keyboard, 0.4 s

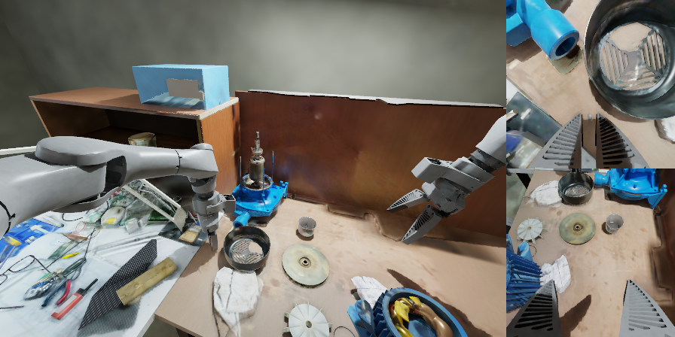R 439 448 451, -40 91 11, 26 0 97, 119. L -149 636 530, 1 100 0, 43 0 -90, 23. Base. Camera 651, 0 50 87, 100 0 0

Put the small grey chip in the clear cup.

L> d1 f1 s1 x21
